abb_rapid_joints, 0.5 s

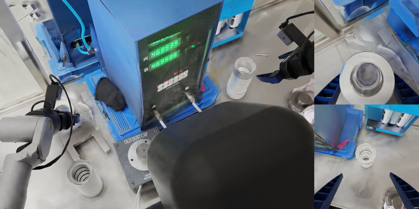R joints 25 -65 -48 -118 93 -78 77, 325 -459 230, 55 14 -82, 26 -97 0, 101. L joints -49 38 -36 -68 -127 -53 -85, 571 162 30, 49 -28 -82, -50 -87 0, 83. Camera 15 81 955, 43 -22 -88, -45 -89 0
T_ROB_R: MoveAbsJ [24.7,-65.5,-48.1,-117.6,92.9,-77.6,76.9], vmax, fine, tool0;
T_ROB_R: g_MoveTo 101.5;
T_ROB_L: MoveAbsJ [-48.7,37.9,-36.0,-67.6,-126.5,-53.2,-85.3], vmax, fine, tool0;
T_ROB_L: g_MoveTo 83.4;

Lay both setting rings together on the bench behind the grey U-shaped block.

T_ROB_R: g_MoveTo 102.1;
T_ROB_L: MoveAbsJ [-49.3,36.2,-36.4,-63.8,-126.4,-51.1,-83.0], vmax, fine, tool0;
T_ROB_L: g_MoveTo 42.8;
